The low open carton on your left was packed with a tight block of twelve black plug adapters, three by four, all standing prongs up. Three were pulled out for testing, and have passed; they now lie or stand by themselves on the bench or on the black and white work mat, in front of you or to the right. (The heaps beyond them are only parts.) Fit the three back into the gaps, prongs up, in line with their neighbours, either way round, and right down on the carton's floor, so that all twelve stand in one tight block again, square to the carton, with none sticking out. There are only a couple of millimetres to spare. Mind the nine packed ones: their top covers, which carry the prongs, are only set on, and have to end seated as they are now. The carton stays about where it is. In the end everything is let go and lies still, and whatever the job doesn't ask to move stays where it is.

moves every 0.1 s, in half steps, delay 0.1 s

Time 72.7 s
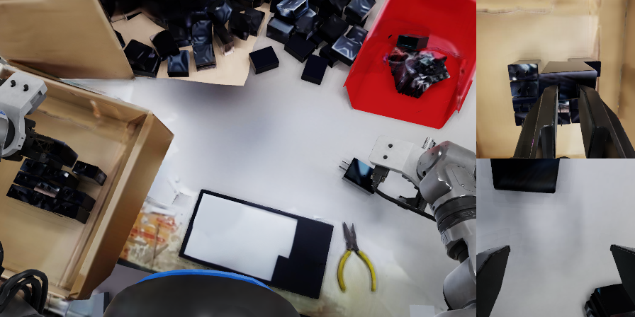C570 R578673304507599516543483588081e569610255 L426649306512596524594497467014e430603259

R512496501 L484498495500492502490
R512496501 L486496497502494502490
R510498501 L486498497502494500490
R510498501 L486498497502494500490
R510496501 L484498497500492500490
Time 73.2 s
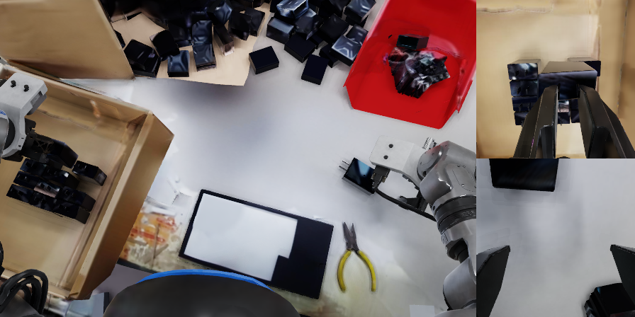C570 R579673304507599516544483588081e569610255 L426650306512596524594497467014e430603259

R508496501 L484496495500492500490
R508498501 L484498495500494502490
R508498501 L488498497
R508498501 L486496497502494502490
R508496501 L486498497502494500490
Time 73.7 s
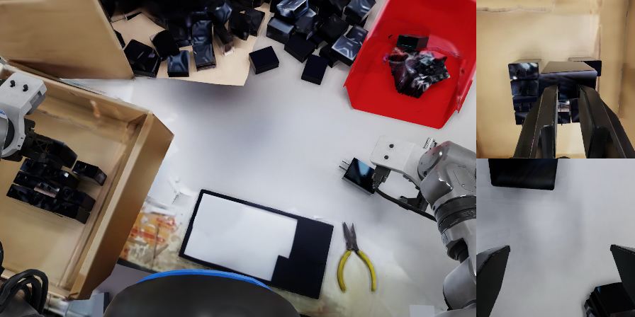C570 R579673304507598516544483588081e569610255 L426650306512596524595497468014e430603259

R508496501 L486498497502494500490
R508498501 L484498495500492500490
R508498501 L484498495500492500490
R508496501 L484498495500492500490
R508496501 L486496497502494502490
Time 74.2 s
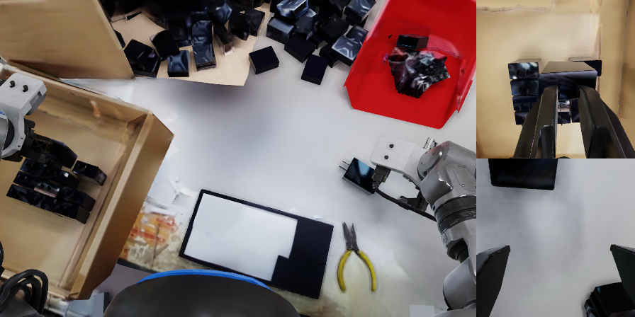C570 R579673304507598516544483588081e569610255 L426650306512596524595497468014e430603259

R508498501 L486496497502494502490
R510498501 L486496497502494500490
R508498501 L484496495500492500490
R506498502 L484498495500492500490
R506496502 L484496497502492502490
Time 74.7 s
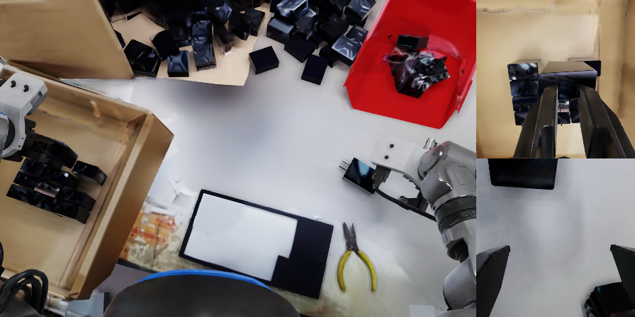C570 R579673304508598516544483588081e569610255 L426650306512596524594497467014e430603259

R508496501 L484496497502492502490
R508498501 L486496497502494500490
R508498501 L484498495500492500490
R510498501 L484498495500494500490
R508498501 L482502497500492502490
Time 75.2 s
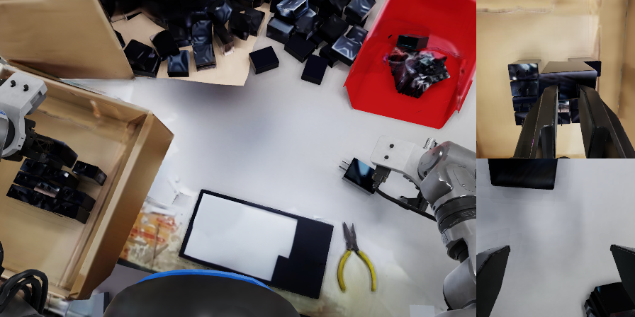C570 R579673304508598516544483588081e569610255 L426650306512596524595497468014e430603259

R506498502 L482502499500494504490
R506496502 L480506502500494506490
R506496502 L482512503500494506490
R508498501 L480512504501494508490
R508498501 L478512502501494508490
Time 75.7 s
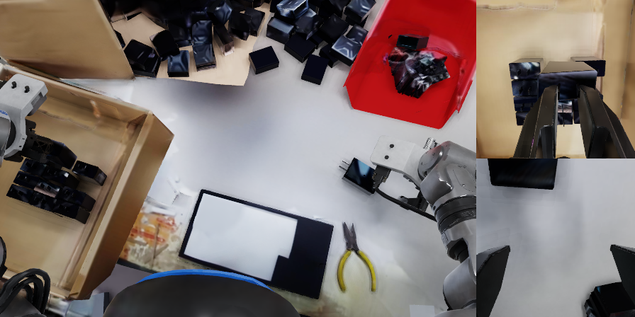C570 R579673304508598516544483588081e569610255 L425651306510597523595498468014e431603260

R508498501 L478512502500494506490
R508496501 L482510499500494504490
R508496501 L484506497498494504490
R508498501 L486502497498496504490
R508498501 L486502497500494504490
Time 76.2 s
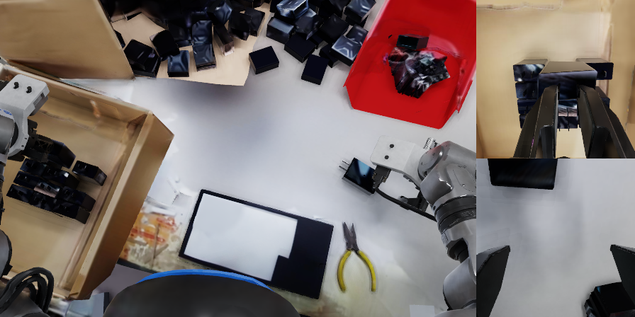C570 R579673304508598516544483588081e569610255 L424653307507597523595500469014e431604260

R508498501 L486500497
R508496501 L490500499
R508496501 L488500497
R508498501 L488500497
R508498501 L488500497
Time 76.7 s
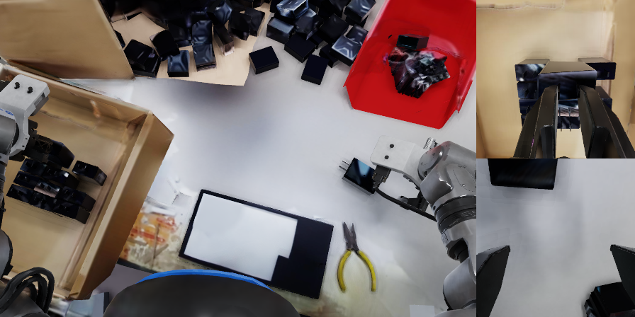C570 R579673304508598516544483588081e569610255 L424653307506597523595501469014e431604260

R508496501 L488500495
R508496501 L488500497
R508498501 L490500497
R508498501 L488500497
R508498501 L488500497
R508496501 L488498497
R508496501 L490498497
R508496501 L490500497
R508498501 L490500497
R508498501 L490500497
R508498501 L488500497
R508496501 L488500497
R508498501 L488500497
R508498501 L490498497
R508496501 L490500497
R506496502 L490500497
R508498501 L490500497
R508498501 L490500497
R508498501 L492502497
R506496502 L492502497
R508498501 L494504496
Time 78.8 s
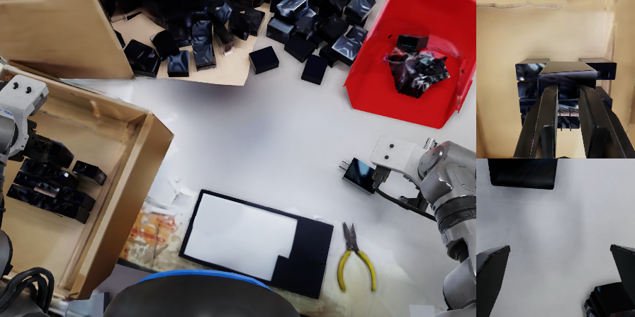C570 R579673304508598516544483588081e569610255 L424653307506597524595501469014e431604260

R508498501 L496506496
R508496501 L496506496498496500490
R508496501 L498504496
R508498501 L496502496
R508498501 L494500498
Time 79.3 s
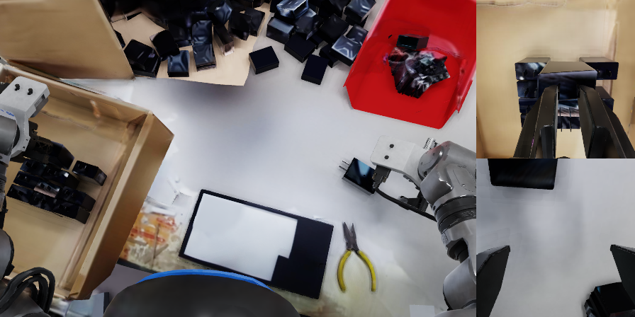C570 R579673304508598516544483588081e569610255 L423654307506597523595502470014e432605261

R508496501 L494500498
R508496501 L494500498
R508496501 L496500498
R508498501 L496500498
R508498501 L496498498
R508498501 L496500498
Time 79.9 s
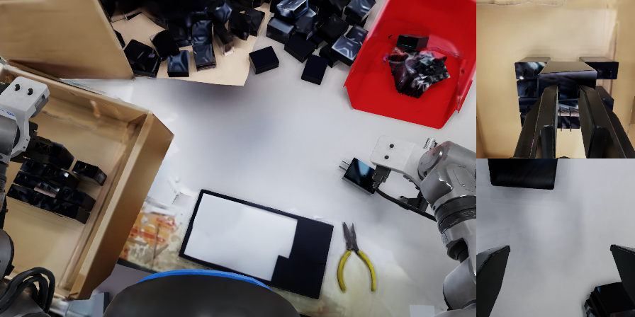C570 R579673304508598516544483588081e569610255 L423654307505597523595502470014e432605261

R508496501 L496500498
R508496501 L494500498
R506498502 L494500498
R508498501 L494500498
R508498501 L494500498
R506498502 L496500498
R504496502 L494500498
R504496502 L496500498
R504498502 L496500498
R506498502 L494500498
R506498502 L494500498
R504498502 L494500498
R504498502 L494500498
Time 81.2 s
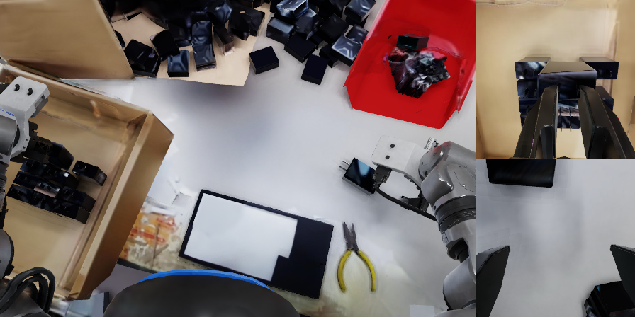C570 R579673304508598516544483588081e569610255 L423654307505597523595502470014e432605261

R504498502 L494500498
R504498502 L496500498
R504498502 L496500498
R504496502 L496500498
R504498502 L496500498
R504498502 L496500498
R506498502 L494500498
R506498502 L494500498
R504498502 L494502498
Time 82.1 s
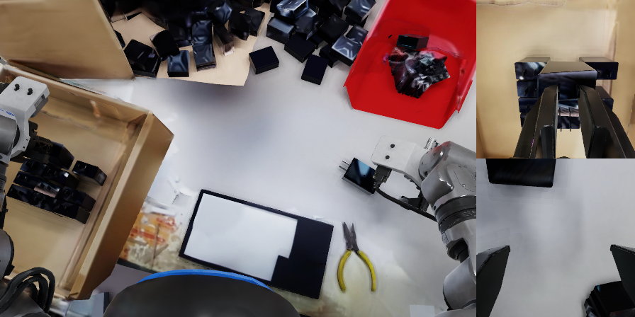C570 R579673304508598516544482588081e569610255 L423654307506597523595502470014e432605261

R504498502 L496504498
R502498502 L498506500
R504498502 L500508500
R504498502 L500510500
R504498502 L498510498
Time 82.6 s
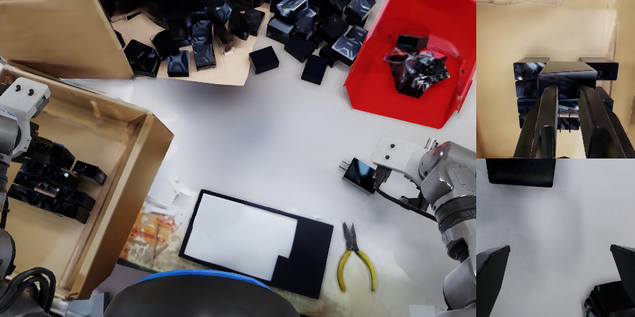C570 R579673304508598516544482588081e569610255 L424655307506597523596501470014e432605261

R504498502 L500510500
R504498502 L500510500
R504498502 L500512500
R504498502 L498514498
R504496502 L498514498
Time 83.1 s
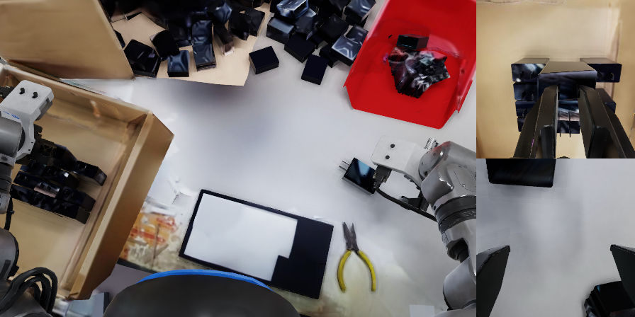C570 R579673304508598516544482588081e569610255 L424657307505597523595502470014e432606261

R504498502 L498516498
R504498500 L496516498
R506498500 L498518500
R504498500 L498514500
R504498500 L498514498
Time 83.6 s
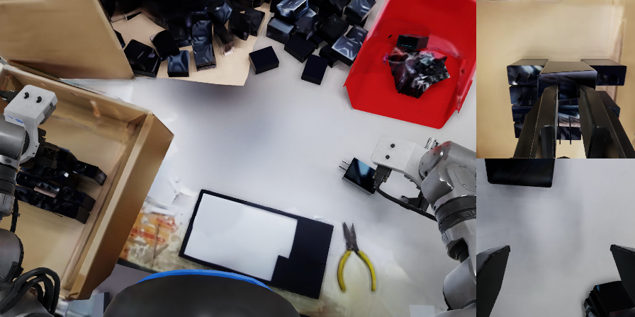C570 R580673304508598516544482588081e569610255 L424660307505597523595502470014e433608261

R504498500 L496516498
R504498500 L496514498
R504498500 L498516498
R504498500 L496516496
L498514498
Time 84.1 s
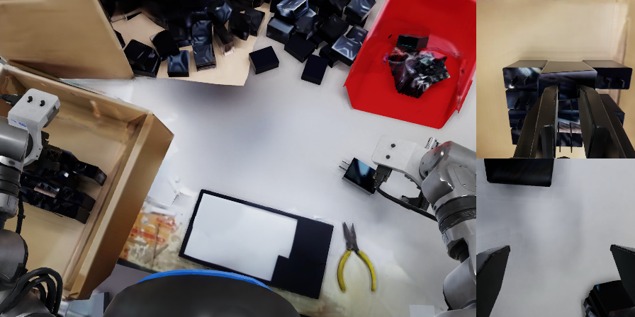C570 R580672304508598516544482588081e569610255 L424663307505597523595502470014e433610261

L498514498
L498518498
L496516496
L496514498
L496514496
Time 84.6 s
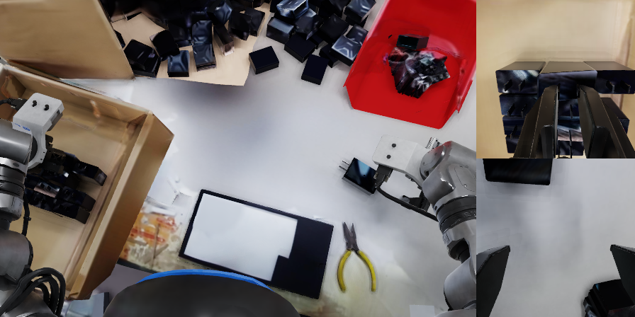C570 R580672304508598516544482588081e569610255 L424666307505597523595502470014e434611261

L496514498
L496512496
L498508498
L496504498
L496504498
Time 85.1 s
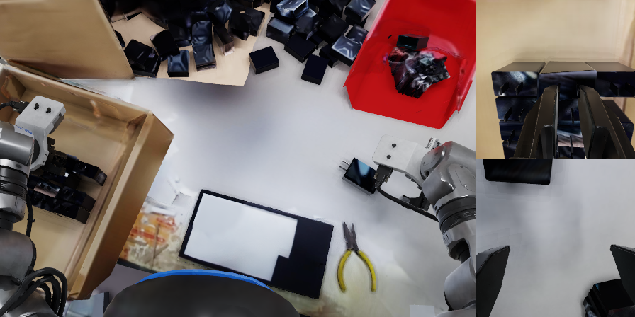C570 R580672304508598516544482588081e569610254 L424668306505597523596502470014e434612261

L496502498
L498502498
hold
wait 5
R490500503500500502491 L500502498500500500514
R480500504500502504491 L500500498500500500513
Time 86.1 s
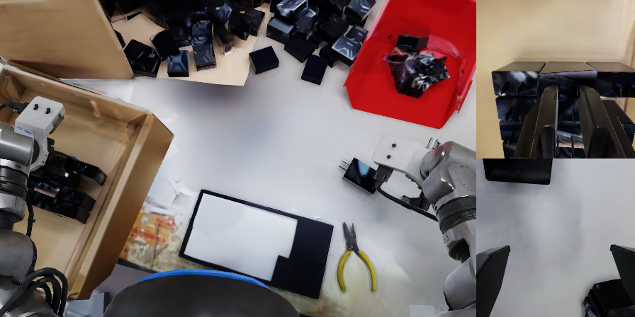C570 R580672304508598516544482588081e569610254 L424668306505597523596502471014e434612261

R472498504501502508495 L500500500500500500510
R462498505501502512500
R460496505499502516500 L496488498
R462496503499504518500 L498476498
R468498503499502514500 L498474500
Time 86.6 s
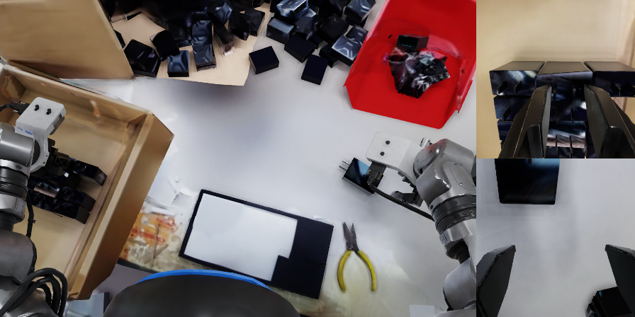C570 R576672305504599516547484587072e569610255 L424668306505597523596502471026e434612260

R468496507501502514500 L494472500
R470498504501504514500 L494472500
R468496505501502516500 L492472501
R474498502501502514500 L494478500
R476500502499502512500 L492486501
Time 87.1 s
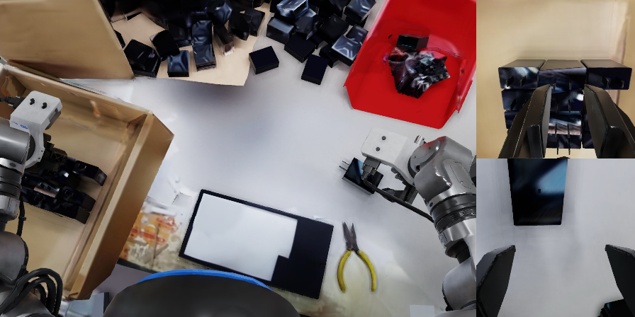C570 R571671305496598517550487586072e569610255 L424663306505597523596502470026e433610260

R476500504499502514500 L492492501
R476500504501502514500 L492494501
R476498506501502514500 L490494501
R480498504501502510500 L492494501
R482502503501500510500 L492494501
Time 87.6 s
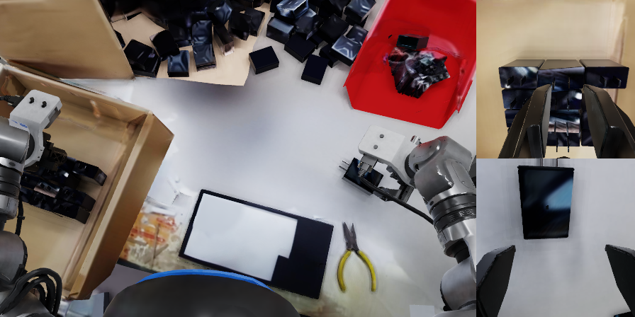C570 R568671306490598517552491585072e569610255 L425663306506597523595502470026e433610260

R482502503501500510500 L492494501
R482504503501502510500 L492494501
R482504501501502510500 L492494501
R482504501501502510500 L492494501
R484504503501502510500 L492494501
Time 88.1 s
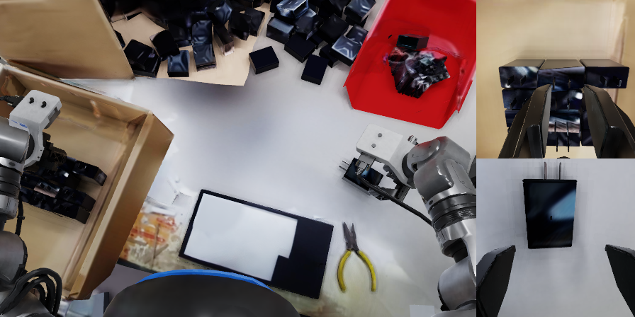C570 R566671306485597518554493584072e569611255 L424663306505597523595502470026e433610260

R484504503501500510500 L492494501
R486502503499500508500 L492494501
R488504503 L492494501
R488506503 L494494500
R488504505 L494494500
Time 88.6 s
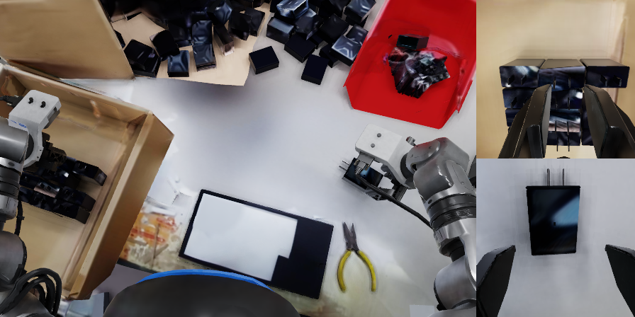C570 R565672306482597518555495584072e568612255 L424663306506597522596501470026e433610260

R488504505502500504500 L494494500
R488506505 L494494500
R488506505500500506500 L494496500
R488506503 L494496500
R492502503 L494496500
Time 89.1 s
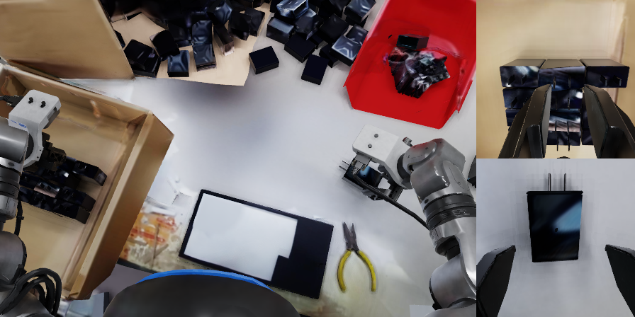C570 R564674306481596518555496583072e567612255 L424663306505597523595502470026e433610260

R490498503 L494496500
R490498505 L494496500
R490498505 L494496500
R490498503 L494496500
R488496505 L494496500
R488496505 L494496500
R490498503 L496496500
R490498505 L496496500
R490498505 L496496500
R490498503 L496496500
R490496505 L496496500
R490496505 L496496500
R490498503 L496496500
R490496505 L496496500
R490496505 L496496500
R490498505 L496496500
R490498505 L496498500
R490498505 L496498502
R490496505 L496496500
R490496505 L498498500
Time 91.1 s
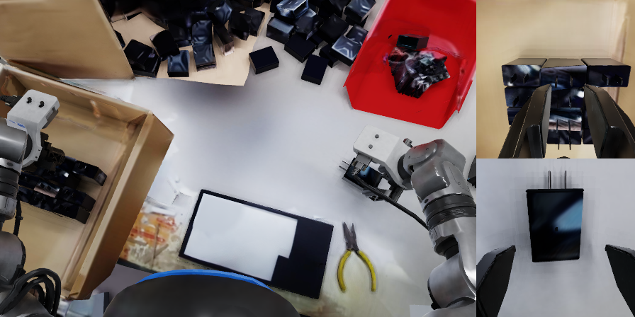C570 R564674306480596518555496583072e567613256 L424662306505597523596502471026e432609260

R492498503
R492498503
R492498503
R494498502
R492498503
R490504503 L500488500502502498510
R490510503 L502478500502504496510
R488514505 L510472501503508492506
